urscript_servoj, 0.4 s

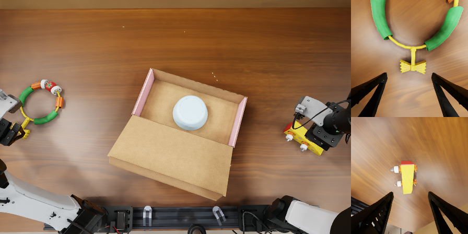R joints -29 84 56 -53 1 -81, 243 -379 110, 13 -7 -99, 78 -61 14, 68. L joints 52 118 82 -49 7 79, 269 548 50, 15 0 -99, -47 -88 -7, 88. Camera 65 30 788, 30 0 -95, -1 -100 0
servoj([-0.5011, 1.4626, 0.9732, -0.9179, 0.0108, -1.4162]) # right
rq_move(68) # right
servoj([0.9089, 2.0566, 1.4322, -0.8495, 0.1152, 1.3848]) # left
rq_move(15) # left

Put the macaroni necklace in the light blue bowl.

servoj([0.9036, 2.1129, 1.4247, -0.8270, 0.1191, 1.3791]) # left
rq_move(17) # left
